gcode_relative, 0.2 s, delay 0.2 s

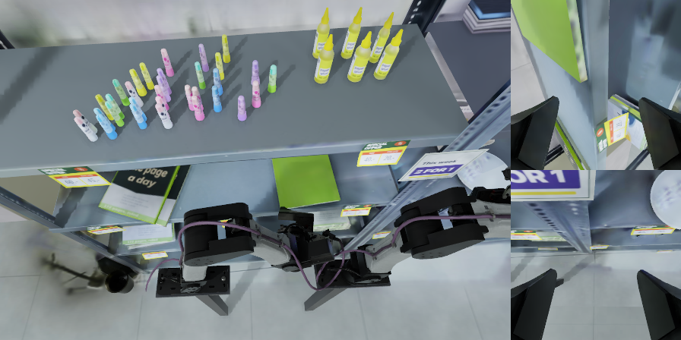R 109 -512 223, 83 -1 -56, 1 -100 3, 87. L 161 -48 22, 78 -17 -61, -61 2 -79, 86. Camera -171 49 931, 50 -1 -87, -5 -100 -1

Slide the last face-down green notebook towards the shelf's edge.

T2 G91 G1 X8.6 Y-2.8 Z-7.2 A0.4 B-1.0 C-0.6 S86.8
